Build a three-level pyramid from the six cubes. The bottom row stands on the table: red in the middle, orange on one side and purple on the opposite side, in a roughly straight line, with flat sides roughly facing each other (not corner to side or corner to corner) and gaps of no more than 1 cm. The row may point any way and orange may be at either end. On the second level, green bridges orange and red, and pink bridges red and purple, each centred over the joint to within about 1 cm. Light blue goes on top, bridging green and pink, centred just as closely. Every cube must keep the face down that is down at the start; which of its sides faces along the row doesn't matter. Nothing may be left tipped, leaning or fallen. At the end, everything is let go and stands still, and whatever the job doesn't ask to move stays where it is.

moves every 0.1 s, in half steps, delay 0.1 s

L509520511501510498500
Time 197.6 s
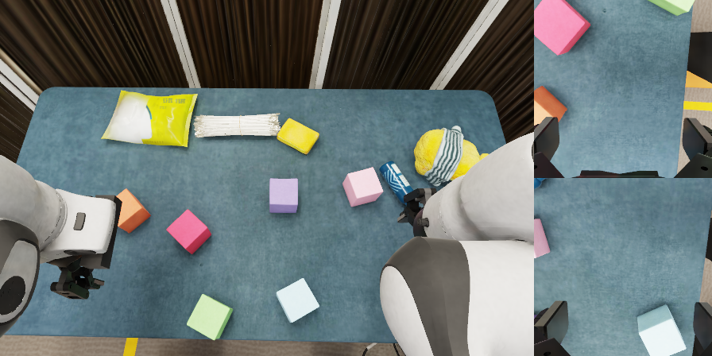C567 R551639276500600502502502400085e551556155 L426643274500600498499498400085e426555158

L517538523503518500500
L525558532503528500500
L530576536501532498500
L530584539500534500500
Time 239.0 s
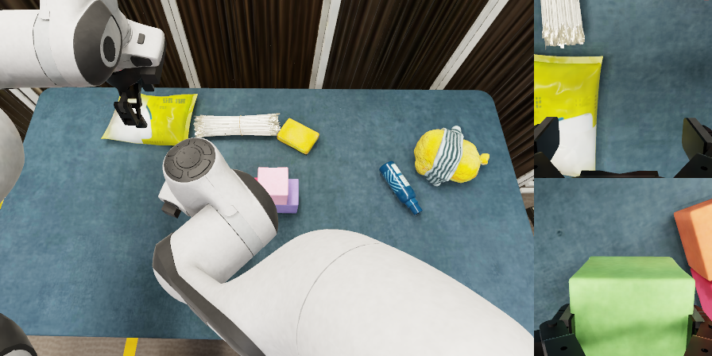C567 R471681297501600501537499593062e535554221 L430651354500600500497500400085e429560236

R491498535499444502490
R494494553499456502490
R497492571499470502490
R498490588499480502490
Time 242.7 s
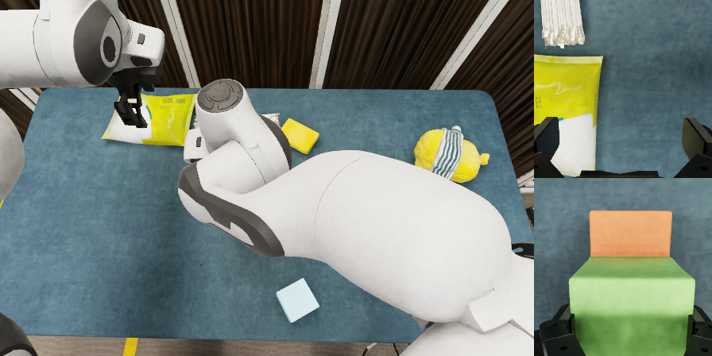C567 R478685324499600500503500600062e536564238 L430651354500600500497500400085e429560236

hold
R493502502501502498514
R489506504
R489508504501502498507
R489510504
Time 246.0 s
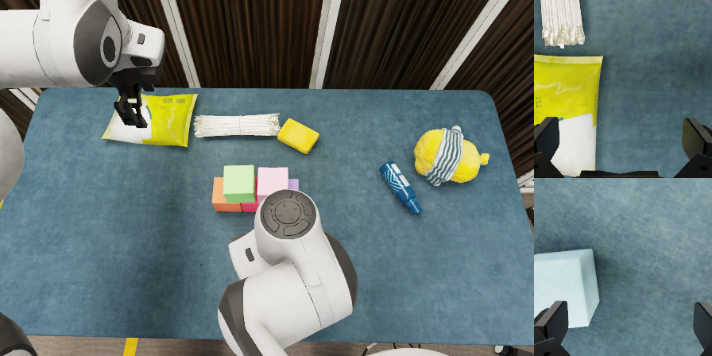C567 R502684276500600498462502592085e542548195 L430651354500600500497500400085e429560236

R537522439506488500500
R530518449506492500500
R527518457504494501500
R523516461504494501500
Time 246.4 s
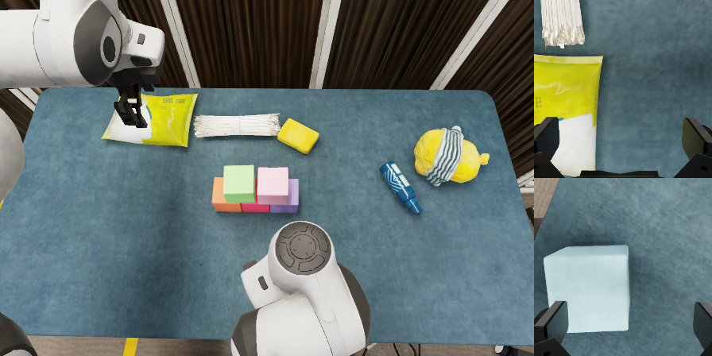C567 R507688267500600498456502590085e543548190 L430651354500600500497500400085e429560236

R519514469
R515510473
R512508476
R511506478
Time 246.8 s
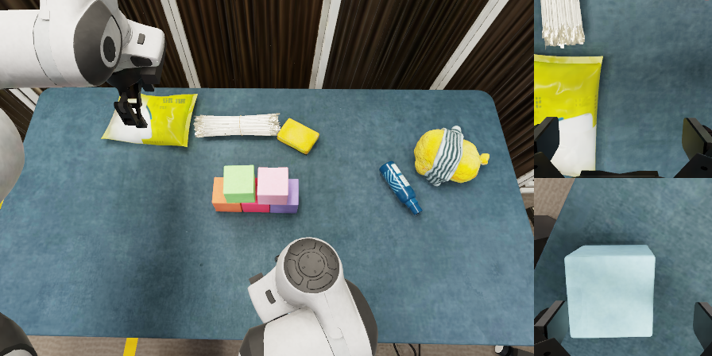C567 R509691264500600499455501589085e544548188 L430651354500600500497500400085e429560236

R511506481503496500500
R511506481
R509502484
R505500488
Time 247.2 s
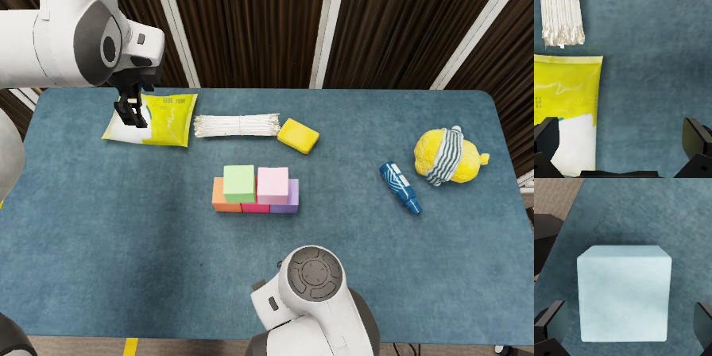C567 R510692261501600498454502589085e544548188 L430651354500600500497500400085e429560236

R504498493
R502496494
R501496496
R501496496
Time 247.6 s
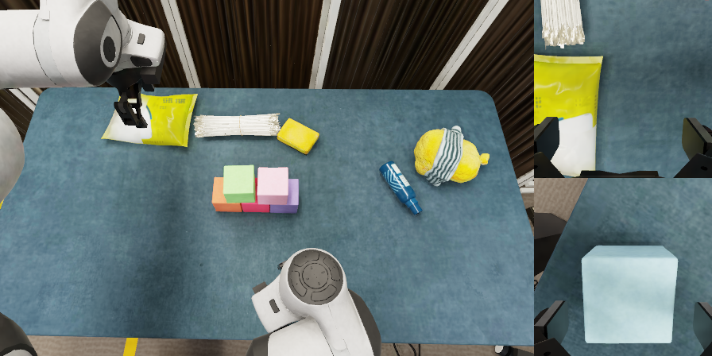C567 R511693260501600499454502589085e544548187 L430651354500600500497500400085e429560236

R501496496
R503496497
R503498497
hold
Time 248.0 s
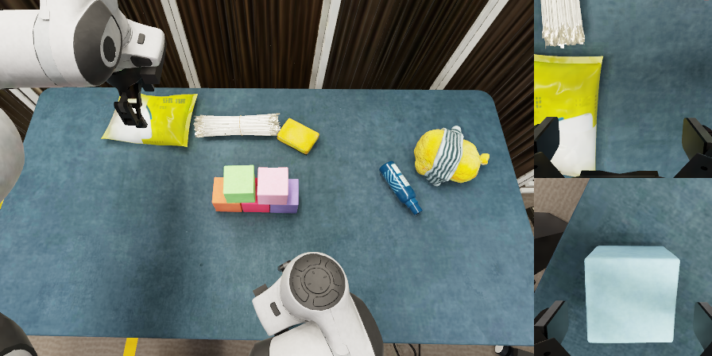C567 R511692260500600500453501588085e545548186 L430651354500600500497500400085e429560236

hold
hold
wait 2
R495526506500500503500
R492550512
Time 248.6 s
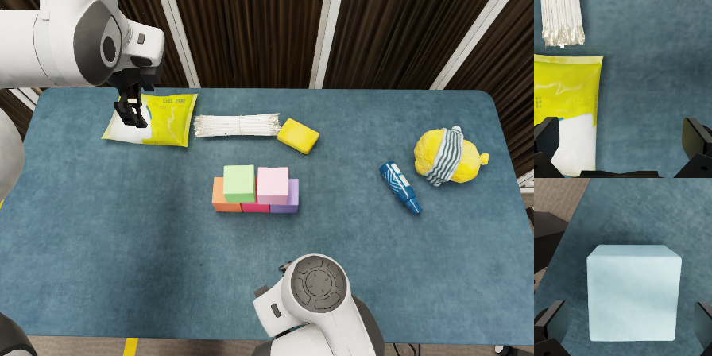C567 R511692260500600501453500588085e545548186 L430651354500600500497500400085e429560236

R492566509
R492576506
R496568505
R497554503
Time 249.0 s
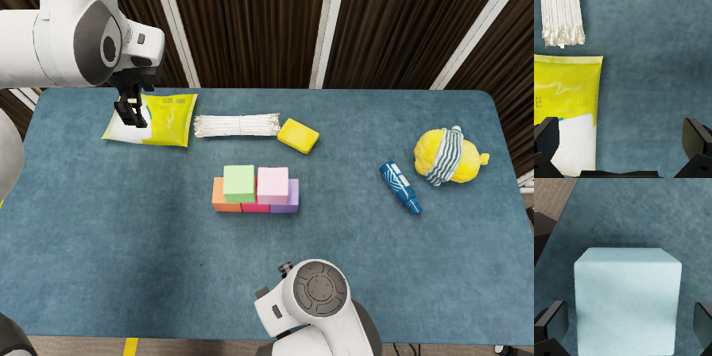C567 R511697261499600503453497588085e543548193 L430651354500600500497500400085e429560236

R494536500
R493522502
R492512503497502497460
R492508503497502497460
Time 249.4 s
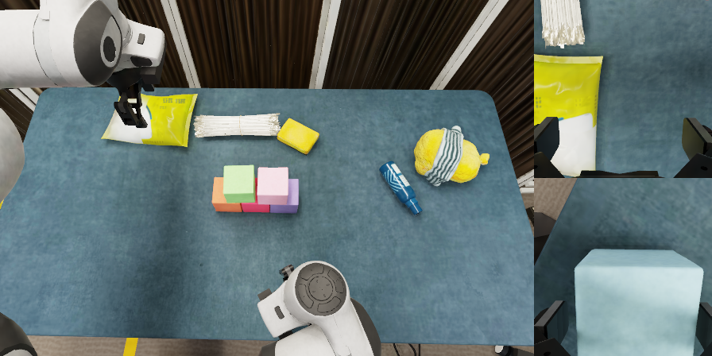C567 R512703260499600501452498588083e541548201 L430651354500600500497500400085e429560236

R492508503497502497460
R493508502497502497468
R493476505497506497477
R492444506497510497479
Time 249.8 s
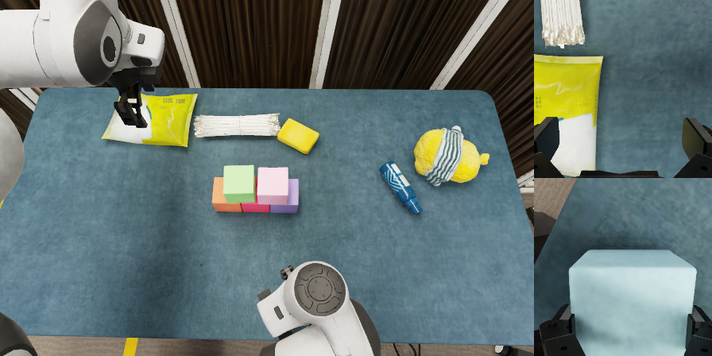C567 R511703260499600501452499588062e542548200 L430651354500600500497500400085e429560236

R486402525497518497479
R478366544498524499479
R468352570501528498490
R461354588501532498490
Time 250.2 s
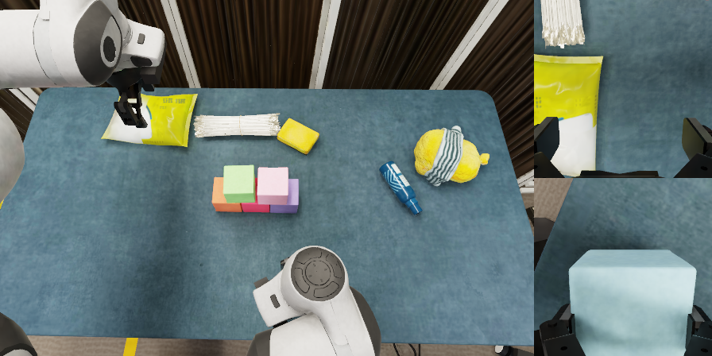C567 R511695262499600499457500590062e543547192 L430651354500600500497500400085e429560236

R463380592498530499490
R469406595497528497490
R476434593494526495490
R480452594492526493490
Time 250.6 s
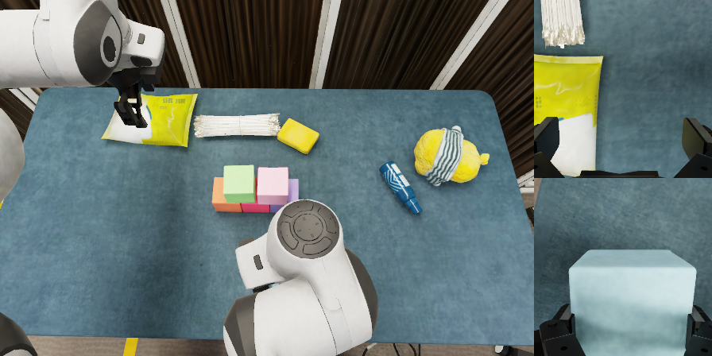C567 R504675274497600503469497595062e546548182 L430651354500600500497500400085e429560236

R476464595492524493490
R482478579492520493490
R479482582492518493490
R477484585492520493490
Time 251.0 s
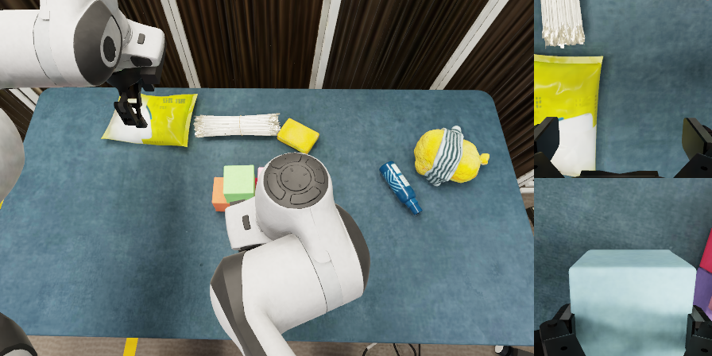C567 R500666287497600503480496598062e544548189 L430651354500600500497500400085e429560236

R473480596492522493490
R478486584492518493490
R477490588492520493490
R474494594492520493490
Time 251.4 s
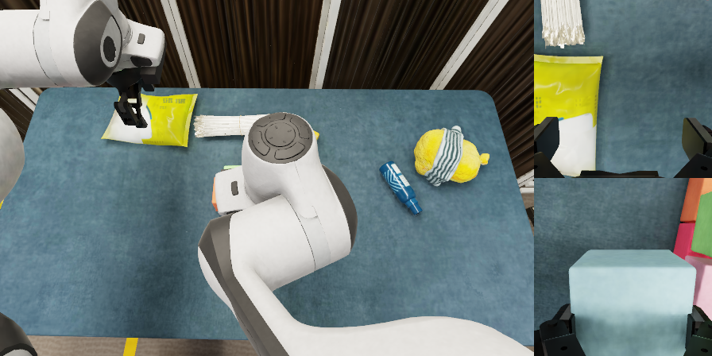C567 R496661297497600503487497599061e543548198 L430651354500600500497500400085e429560236

R472492603494522492490
R478496590492518493490
R478502590494518495490
R481506587494518495490
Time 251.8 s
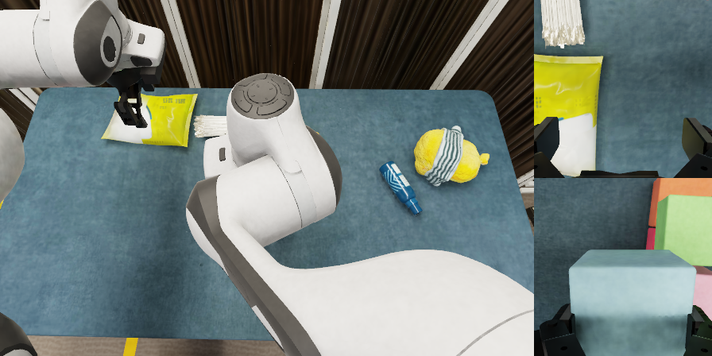C567 R492659307497600503494497600061e542549207 L430651354500600500497500400085e429560236

R488510569495516493490
R488516566495514493490
R491520563495510493490
R492522562495508493490
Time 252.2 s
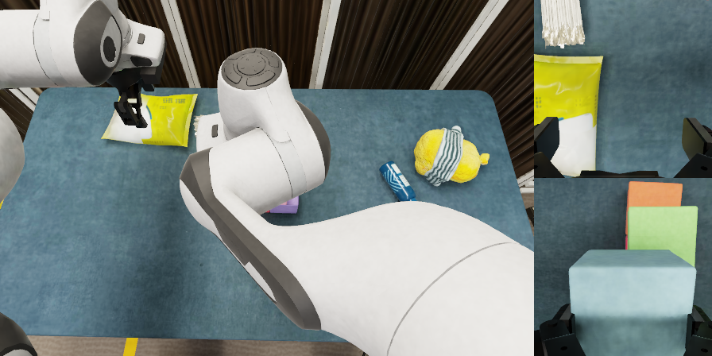C567 R488658316497600502500498600061e541551216 L430651354500600500497500400085e429560236

R494520550495508493490
R499528538495508493490
R502532528495506493490
R506534521495506493490
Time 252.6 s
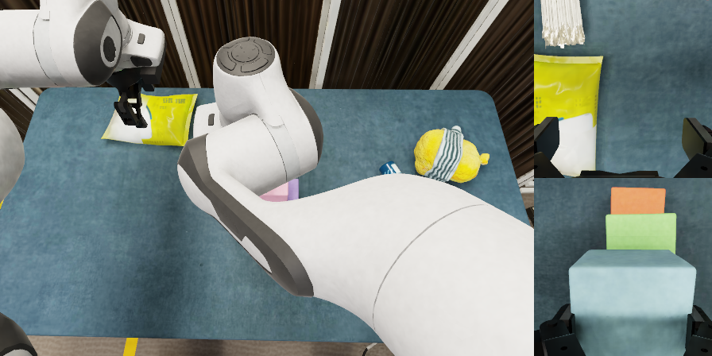C567 R487660321497600502501498600061e540553221 L430651354500600500497500400085e429560236

R507534519495506493490
R506532521498506493490
R505532522498506493490
R505532522500506494490
